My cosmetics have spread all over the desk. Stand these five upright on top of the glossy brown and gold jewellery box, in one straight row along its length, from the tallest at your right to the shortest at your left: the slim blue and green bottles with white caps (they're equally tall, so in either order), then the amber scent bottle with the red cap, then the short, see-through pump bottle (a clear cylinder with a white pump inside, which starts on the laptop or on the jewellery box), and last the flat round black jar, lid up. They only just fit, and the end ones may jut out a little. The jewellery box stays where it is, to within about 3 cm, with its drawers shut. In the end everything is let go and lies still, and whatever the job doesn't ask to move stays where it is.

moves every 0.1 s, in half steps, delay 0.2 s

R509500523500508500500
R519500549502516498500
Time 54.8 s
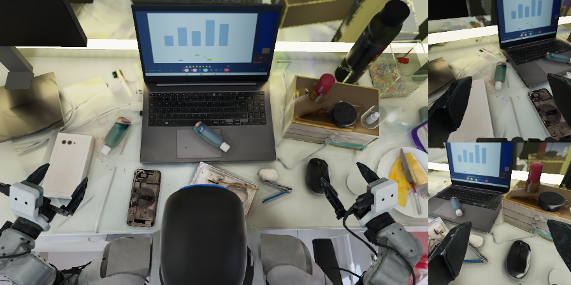C570 R570663296463526589593504537083e572677227 L431666292534527590594500465082e431687233

R533502584502530498500
R540506608500538498500
R545510624498544500500
R550514629496548500500
R547520619494556500500
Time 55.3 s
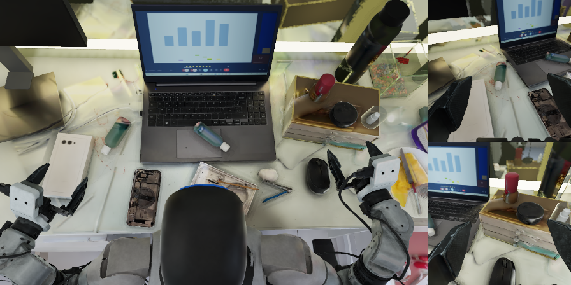C570 R579662315486522596599501514083e576679241 L431666292534527590594500465082e431687233

R544524610492562498500
R528528572488568499500e472514608
R517530543484572501500e454516603
R497526516484570503500
R492518504484572503500
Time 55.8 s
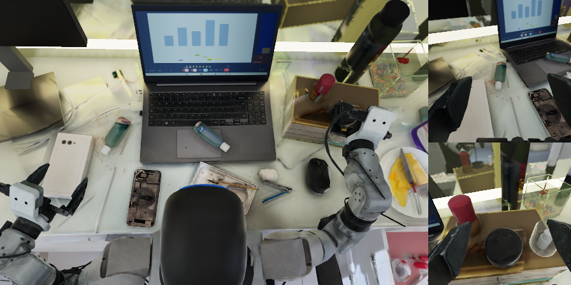C570 R588665336528525593595503470083e573682265 L431666292534527590594500465082e431687233

R492514496484570501500
R494508494486568499500e422498567
R496502494492554496500e435496548
R498494496496542496500
R498486498500524496500
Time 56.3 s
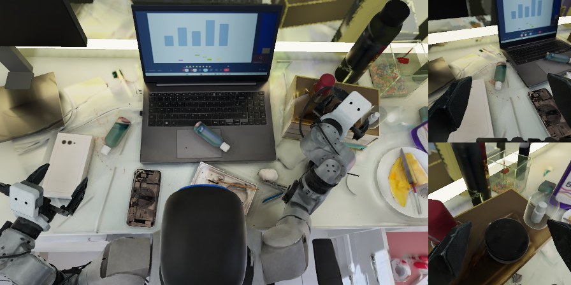C570 R588671337569538562566501425083e557685284 L431666292534527590594500465082e431687233

R496482502502510496500
R492482506504500496500
R490482509506496496500
R488482509506496496500
R488480509506496496500
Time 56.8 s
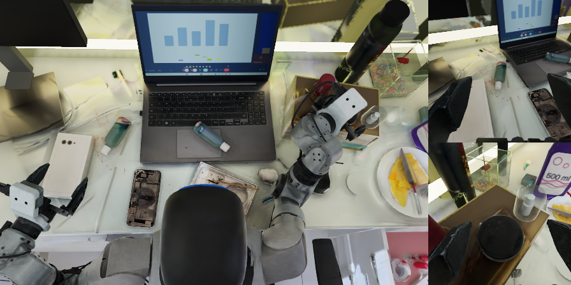C570 R589673335578540548553498415083e551685287 L431666292534527590594500465082e431687233

R492482506504498496500
R494490504
R498496502
hold
hold
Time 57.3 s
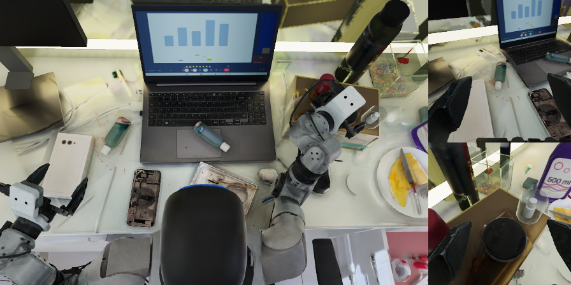C570 R588671336578537550555498416083e551685287 L431666292534527590594500465082e431687233

hold
R504522506
R509544514502500500500
R513558513
R511554513
R508532508502500502493e495514486
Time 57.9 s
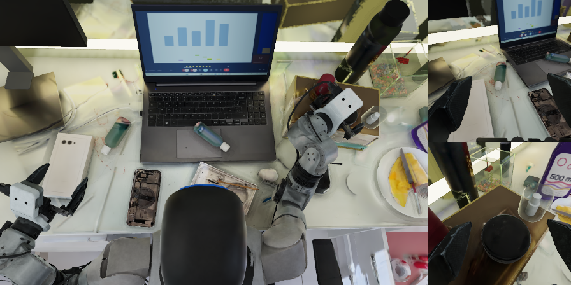C570 R589677338578537550555498416083e553687284 L431666292534527590594500465082e431687233

R506512504500500502493e490506499
R506504498
R506500498
hold
hold
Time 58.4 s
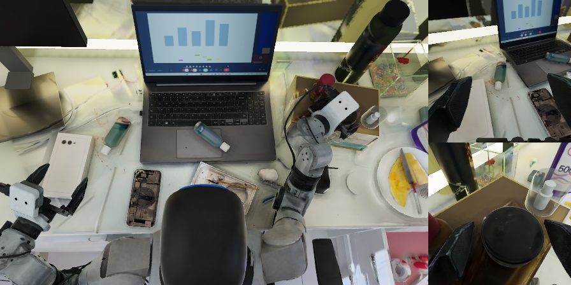C570 R590681339578537551555499417077e553689282 L431666292534527590594500465082e431687233

R500500498500502500473
R500500498500502500473
R500500500500500500485
R500500500502500500487
R500500500500500500487
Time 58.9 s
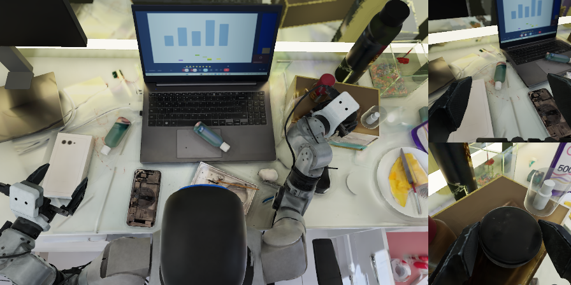C570 R590681339578537551555499416063e552689282 L431666292534527590594500465082e431687233

R500500500500500500487
R491484490500498500490
R481466483500494500490
R451464485502474500490
R427476486500454500490
R416492499500446498490
R415496513502446498490
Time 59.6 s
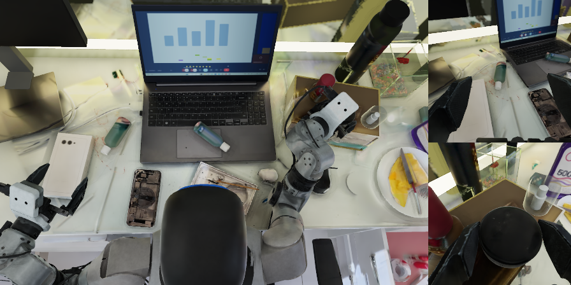C570 R583676336571538559564499423063e550689283 L431666292534527590594500465082e431687233

R422506529500454498490
R426514536500458498490
R440516540500468498490e527504482
R454516537500478498490e529500484
R469512526498486502490
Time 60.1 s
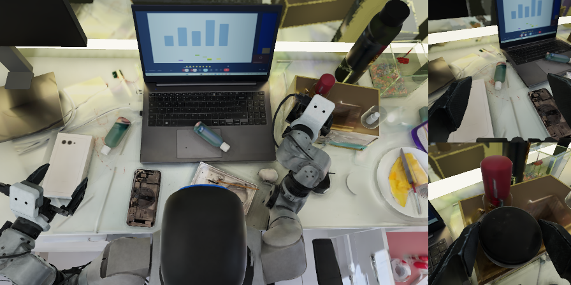C570 R567677341549536579585499448063e549690282 L431666292534527590594500465082e431687233

R483510511498494502490
R498506502
hold
R502504500
R502504500
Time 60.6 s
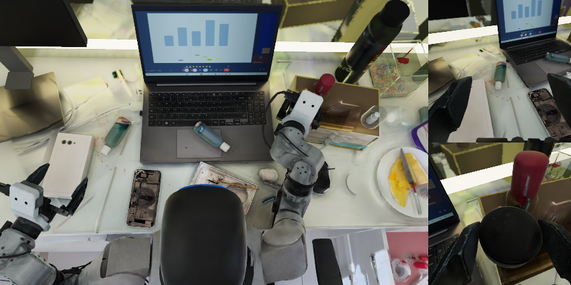C570 R563678345544536582588499453063e552691280 L431666292534527590594500465082e431687233

R502504500
hold
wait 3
R500506500
R502512500
R502508500
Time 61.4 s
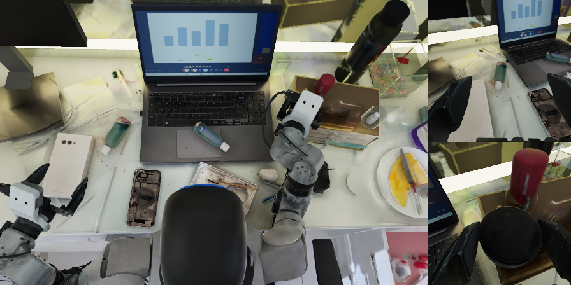C570 R563679345544537582588499453063e552691280 L431666292534527590594500465082e431687233

R500504502
R498506502
R500510500e515502487
R500500500
R500500500
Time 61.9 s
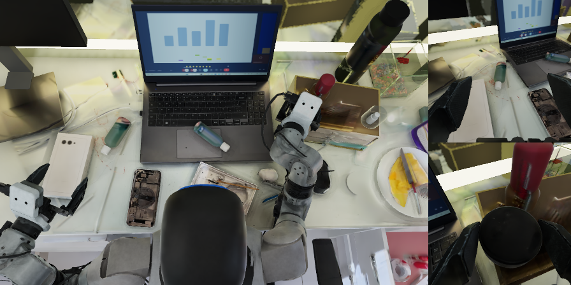C570 R564681345544536582588499453063e554692278 L431666292534527590594500465082e431687233

hold
hold
R498500500500500500521
R498500500500500500521
R498500500500500500514
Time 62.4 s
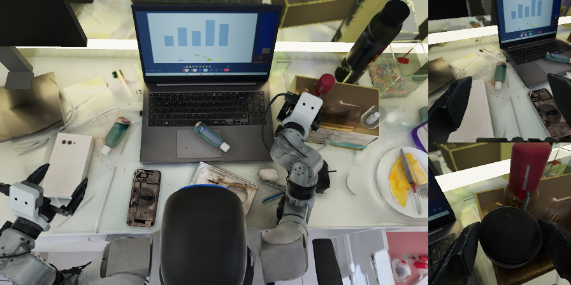C570 R564681345544536582588499453065e555691278 L431666292534527590594500465082e431687233

hold
hold
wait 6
R495480488504494500500
R489462477506488498500
R506446460508476500500
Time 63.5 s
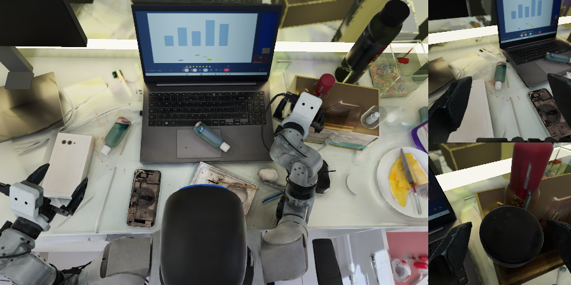C570 R564680344544536582588498453082e557691277 L431666292534527590594500465082e431687233

R527442446508468498500
R571458444506464500500e604466432
R599480448502464502500e595468412
R619486453502466504494
R635486452502472504494
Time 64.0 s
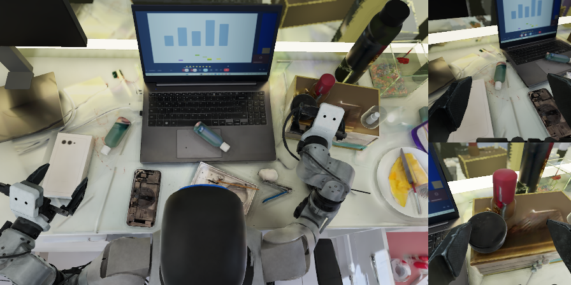C570 R572671334524532592597498476082e568685269 L431666292534527590594500465082e431687233

R639480452504476502494
R632468460510474499500
R604468470512480499500
R587474473510486497500
R549480483506494498500
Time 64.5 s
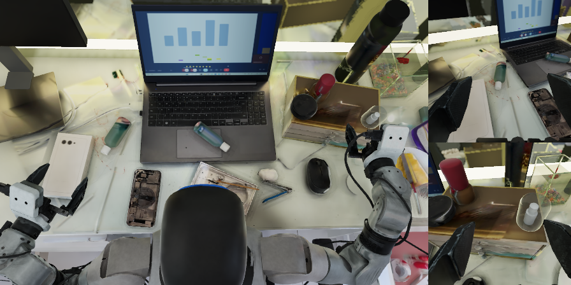C570 R598671325502534594600502497074e580674247 L431666292534527590594500465082e431687233

R529484490
R514488493
R512488493
R510488493
R510488493
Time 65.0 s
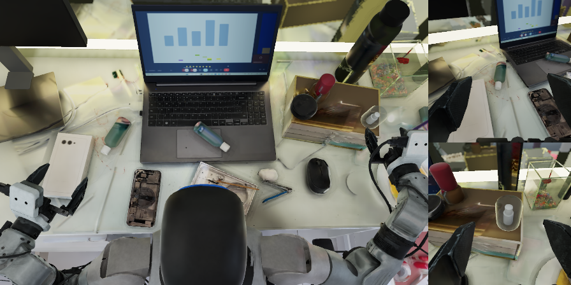C570 R603670323499532595600503501074e582671245 L431666292534527590594500465082e431687233

R508492496
R504496498
hold
hold
hold
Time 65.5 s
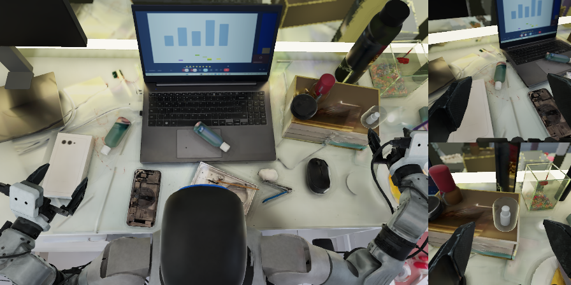C570 R604668323500531595600501500074e582670245 L431666292534527590594500465082e431687233

R499512518
R500526536
R497536556
R498540562
R497534558
R499528552
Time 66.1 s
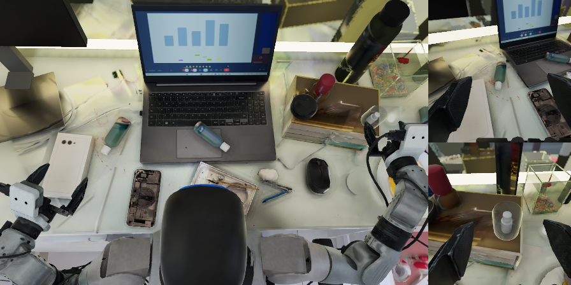C570 R604671329499530595600501500074e582671249 L431666292534527590594500465082e431687233

R500518530496500498481
R499512514498500498481
R498504504498498498490
R498500504
R496502502
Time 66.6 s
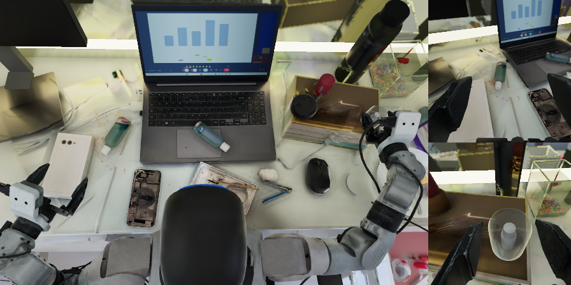C570 R604676337500532595600500500056e582671256 L431666292534527590594500465082e431687233

R494496504
R494496504502498500473
R496498502502498500473
R498500502500500500485
R498500500500500500487
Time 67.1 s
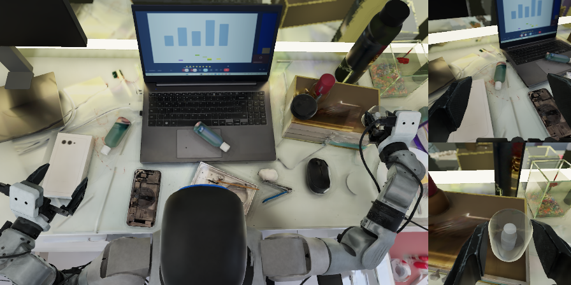C570 R604676337500532595600500500042e582671256 L431666292534527590594500465082e431687233

R498500500500500500487
R500500500500500500487
R484484501500498500490
R466464502500496500490
R430468504500488500490
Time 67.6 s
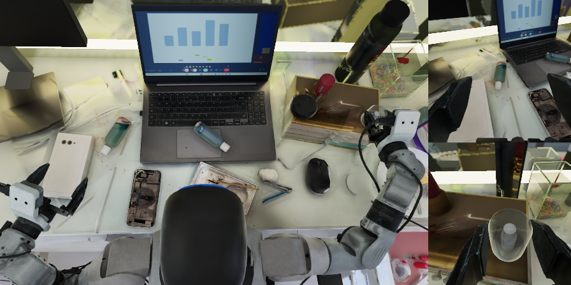C570 R603676337499532595600500501042e581671256 L431666292534527590594500465082e431687233

R404482506500480502490
R396500510500478502490
R403510514500482502490
R417514517500486500490
R429514518500488500490
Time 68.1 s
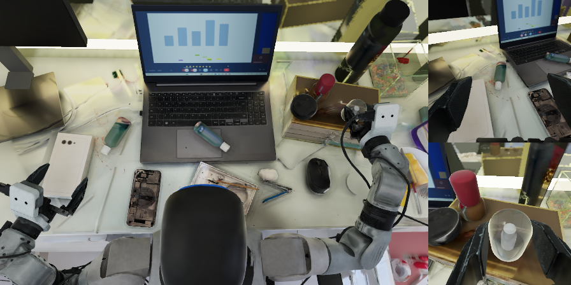C570 R585672339488532594599500513042e581673256 L431666292534527590594500465082e431687233

R459510512498492500490
R480506505
R496504500
hold
hold
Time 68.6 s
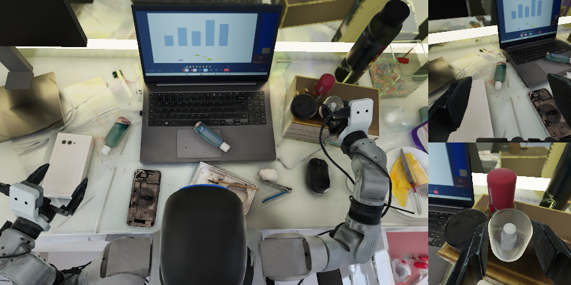C570 R576674341483532593598500518042e580675258 L431666292534527590594500465082e431687233

R496504504
R494508506
R492510506
R496512504
R498512502
R500508502502502500527
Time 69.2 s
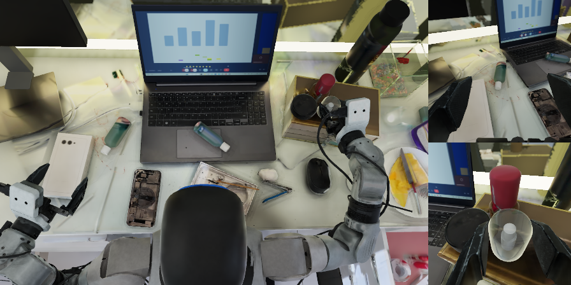C570 R575676342482533593598501519042e579676259 L431666292534527590594500465082e431687233

R502506500502502500527
R502504500500502500518
R504504500
R502504500
R502504500
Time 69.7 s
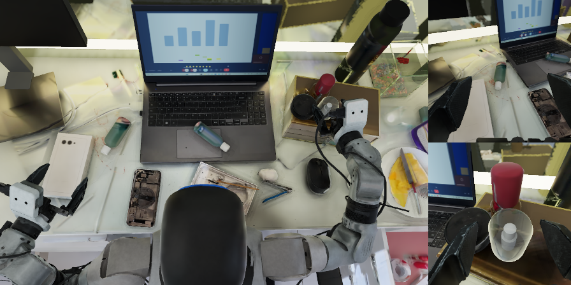C570 R575676342483532593598501518067e579677259 L431666292534527590594500465082e431687233

hold
hold
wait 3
R500476496494498498500
R500452496490496497500
R498436494488494499500
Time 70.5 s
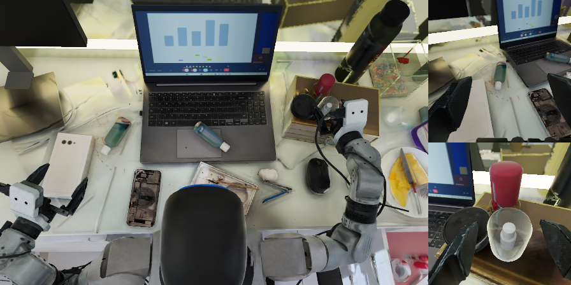C570 R575676342483532593598500518067e579676259 L431666292534527590594500465082e431687233

R498438494488494501500
R498464494490496503500
R498486496494498504500
R496502498
R498496500
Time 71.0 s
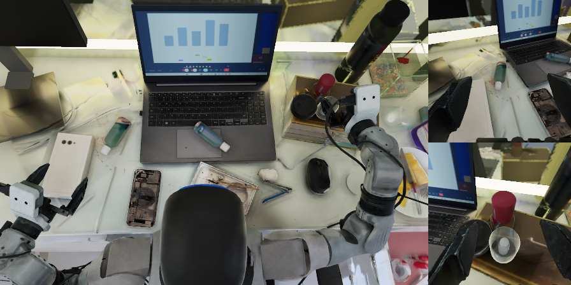C570 R575666342482540590598499520067e582666263 L431666292534527590594500465082e431687233

R498494500
R498494500
R498494500
hold
hold
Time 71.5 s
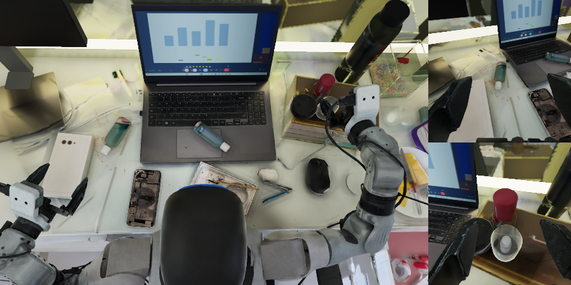C570 R575665342481540590598500520067e582666264 L431666292534527590594500465082e431687233

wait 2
R495506518
R490512535
R489520553
R491530559
R491528555
R493526547
